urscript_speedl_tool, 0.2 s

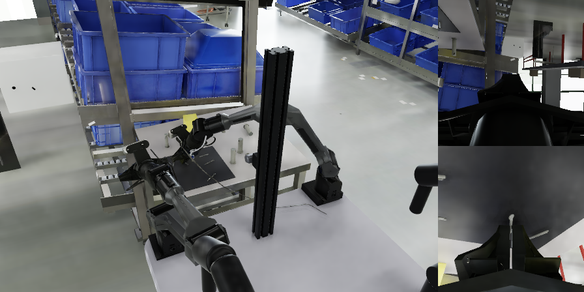R -137 849 1154, -34 86 37, -73 1 -69, 2. L -273 736 965, -48 42 77, -84 3 -54, 0. Camera 870, 0 56 83, 100 0 0

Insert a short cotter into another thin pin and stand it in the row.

speedl(in_tool([0.002, -0.002, 0.000, 0.00, 0.00, 0.00]), a=5) # right
rq_move(255) # right
speedl(in_tool([0.000, 0.000, 0.000, 0.00, 0.00, 0.00]), a=5) # left
rq_move(255) # left
